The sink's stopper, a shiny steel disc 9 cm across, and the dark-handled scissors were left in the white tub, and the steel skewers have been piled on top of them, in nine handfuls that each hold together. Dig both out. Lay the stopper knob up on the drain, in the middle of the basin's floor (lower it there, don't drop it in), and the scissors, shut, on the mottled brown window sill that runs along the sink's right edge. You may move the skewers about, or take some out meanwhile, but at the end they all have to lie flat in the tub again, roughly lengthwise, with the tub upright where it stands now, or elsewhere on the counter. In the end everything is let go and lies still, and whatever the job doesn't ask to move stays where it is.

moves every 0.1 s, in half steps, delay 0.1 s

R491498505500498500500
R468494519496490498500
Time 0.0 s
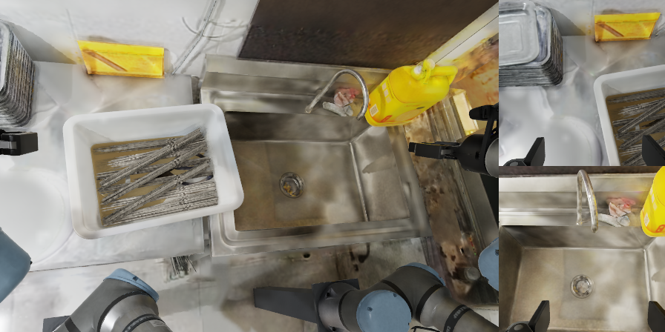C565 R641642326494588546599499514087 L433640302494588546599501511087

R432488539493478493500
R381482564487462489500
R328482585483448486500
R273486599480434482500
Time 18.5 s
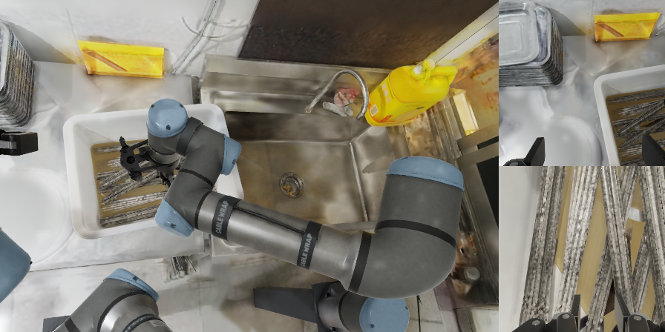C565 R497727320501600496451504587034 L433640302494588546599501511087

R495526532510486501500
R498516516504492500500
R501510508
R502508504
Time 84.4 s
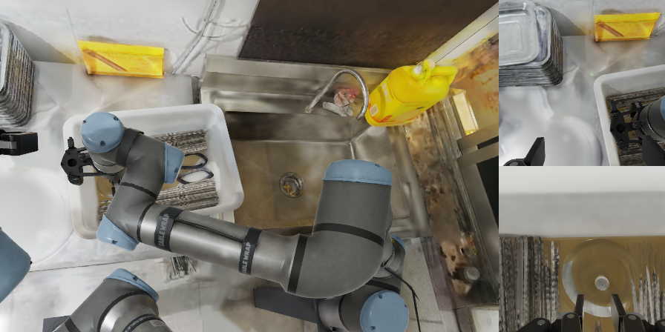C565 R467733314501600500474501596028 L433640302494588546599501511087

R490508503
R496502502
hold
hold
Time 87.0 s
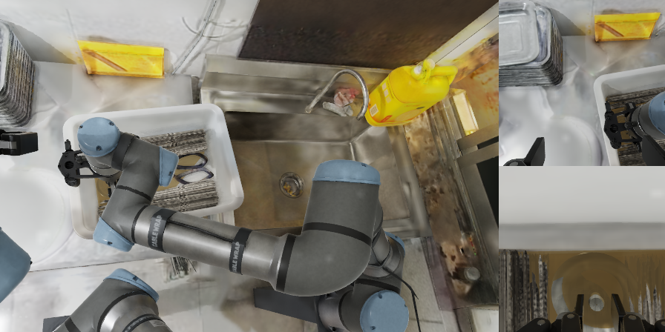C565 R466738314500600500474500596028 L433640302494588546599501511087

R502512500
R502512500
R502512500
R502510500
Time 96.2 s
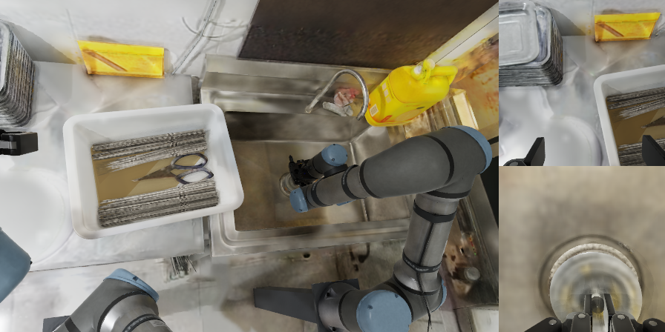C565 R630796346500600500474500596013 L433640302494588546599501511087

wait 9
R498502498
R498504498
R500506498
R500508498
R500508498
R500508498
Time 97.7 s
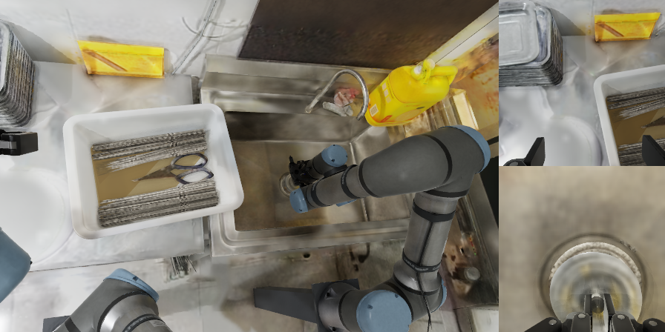C565 R631797346500600500474500596013 L433640302494588546599501511087

R500508500
R500506500
R500508500
R500508500
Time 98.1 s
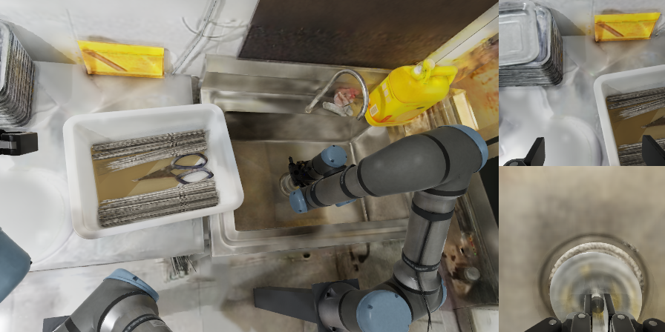C565 R631797346500600500474500596013 L433640302494588546599501511087

R500508500
R500508500
R500508498
R500508498
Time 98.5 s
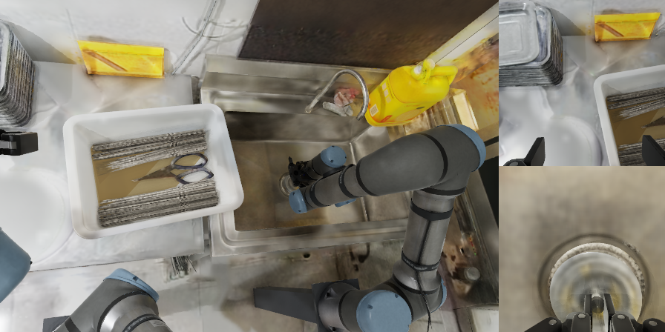C565 R631798346500600500474500596013 L433640302494588546599501511087

R500508498
R500508500
R500508500
R498508500
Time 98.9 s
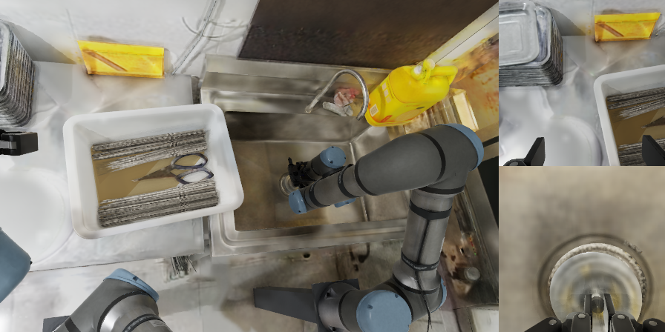C565 R631799346500600500474500596013 L433640302494588546599501511087

R500508500
R498506500
R500506500
R500506500
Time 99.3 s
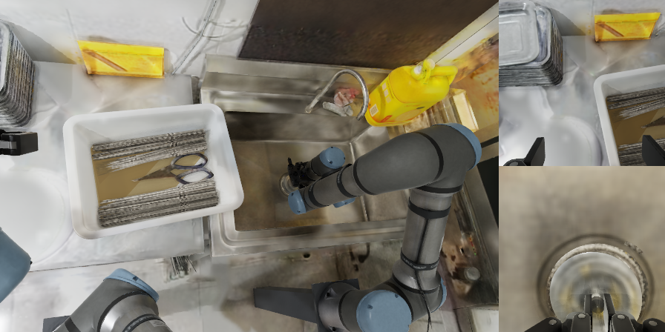C565 R631800346500600500474500596013 L433640302494588546599501511087

R500508500
R500508500
R500508500
R498508500
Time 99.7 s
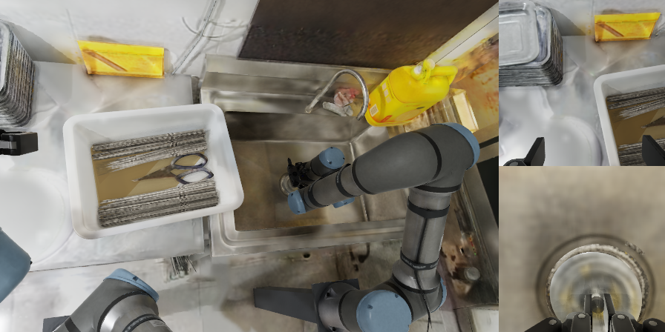C565 R631801346500600500474500596013 L433640302494588546599501511087

R498508500
R500500500
hold
R500498498
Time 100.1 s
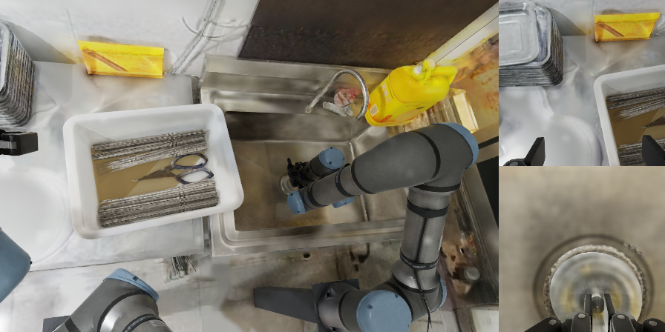C565 R631801346500600500474500596013 L433640302494588546599501511087

R500496498
R500494498
R500492498
R500492500
R500494500
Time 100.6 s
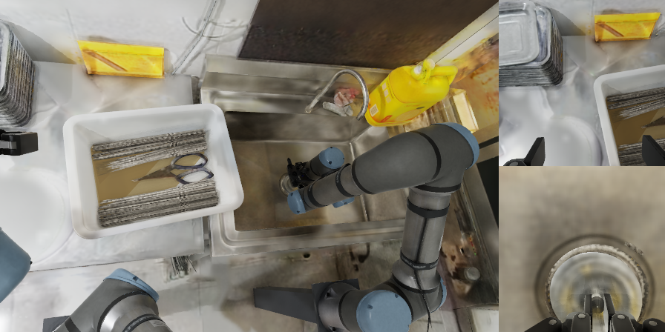C565 R631801346500600500474500596013 L433640302494588546599501511087

R500496500
R500496500500500500538
R500496500500500500538
R500496500500500500538
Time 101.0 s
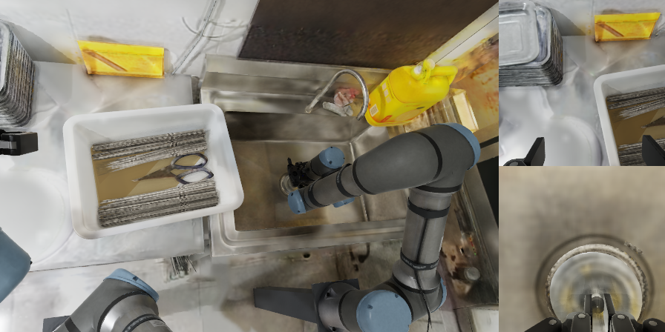C565 R631800346500600500474500596013 L433640302494588546599501511087

R500498500500500500538
R496452498500500500527
R490406495500500500511
R471368487
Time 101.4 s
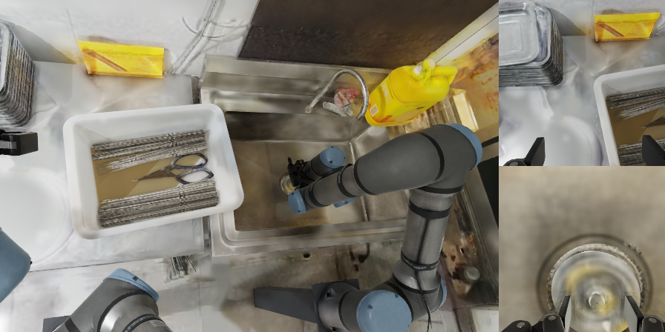C565 R631797346500600500474500596052 L433640302494588546599501511087

R454344479
R439334471
R448372475
R443370472
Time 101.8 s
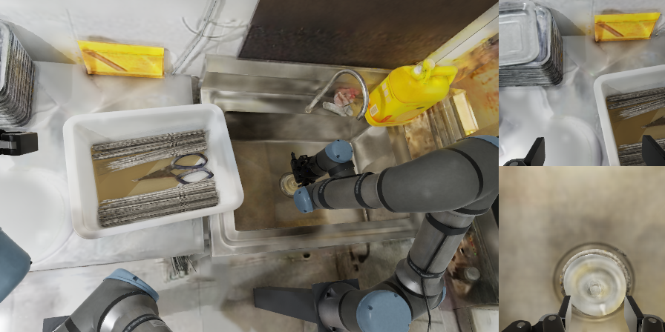C565 R625779344500600500474500596051 L433640302494588546599501511087

R439366470
R431352469
R419344467
R436378473
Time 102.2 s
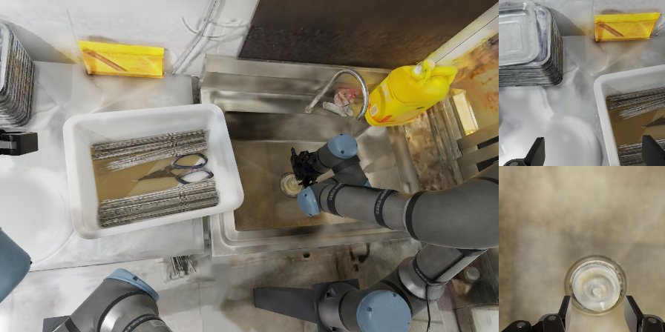C565 R617762340500600500474500596051 L433640302494588546599501511087

R430378473
R418376477
R402366478502498500500
R385362480
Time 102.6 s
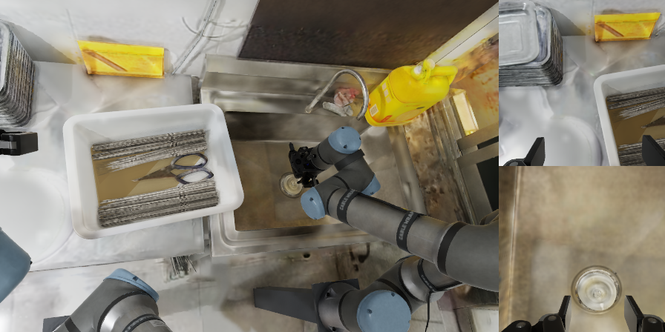C565 R607745337501600500474500596051 L433640302494588546599501511087

R407394484
R401394486500496500500
R389398488
R372392491500494500500
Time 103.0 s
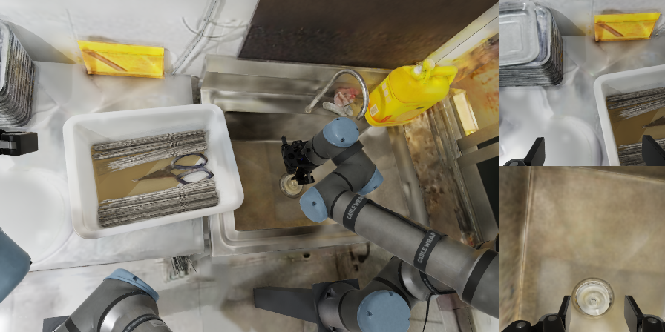C565 R596733335501600500472500596051 L433640302494588546599501511087

R356388493500494500500
R386414494
R380414496
R376412495500494500500
